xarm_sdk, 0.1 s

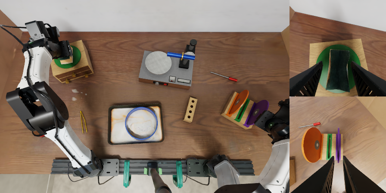R 199 -452 153, 49 -32 -81, -55 -84 0, 21. L 533 442 138, 57 15 -81, 25 -97 0, 66. Camera 64 35 786, 34 0 -94, 0 -100 0
right.set_servo_cartesian([199.1, -452.4, 153.5, 179.7, -35.8, -33.2])
right.set_gripper_position(190)
left.set_servo_cartesian([532.9, 442.3, 138.0, -179.7, -36.1, 14.2])
left.set_gripper_position(588)

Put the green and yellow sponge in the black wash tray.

right.set_servo_cartesian([201.3, -454.6, 168.5, 178.8, -37.4, -32.3])
right.set_gripper_position(216)
left.set_servo_cartesian([529.2, 441.0, 125.4, -180.3, -34.8, 14.1])
left.set_gripper_position(598)
